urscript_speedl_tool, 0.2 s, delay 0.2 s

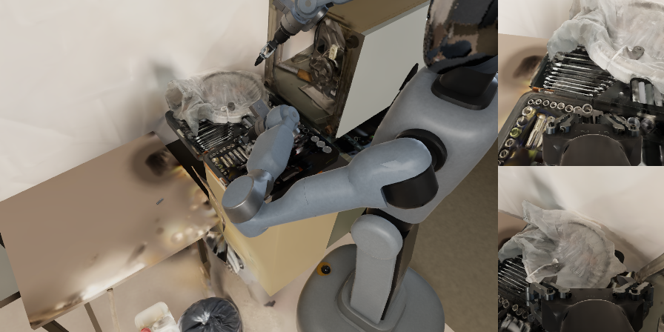R 43 717 1174, -48 84 26, 50 1 87, 103. L -49 923 943, -50 74 45, 68 1 73, 19. Camera 941, 0 75 66, 100 1 0

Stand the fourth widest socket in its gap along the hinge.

speedl(in_tool([0.000, 0.000, 0.000, 0.00, 0.00, 0.00]), a=5) # right
rq_move(0) # right
speedl(in_tool([-0.006, 0.000, 0.011, 0.00, 0.00, 0.00]), a=5) # left
rq_move(255) # left
